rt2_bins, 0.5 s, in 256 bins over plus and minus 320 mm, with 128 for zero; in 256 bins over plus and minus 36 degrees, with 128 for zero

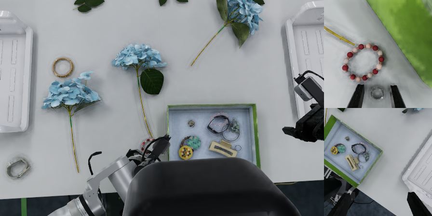R 261 -339 266, 22 24 -95, 57 -82 -7, 87. L 187 59 15, 20 -17 -96, -64 -77 0, 40. Camera 166 13 1055, 18 -1 -98, -6 -100 0

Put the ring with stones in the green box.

0 128 128 128 128 128 128 0 129 128 129 128 128 128 239
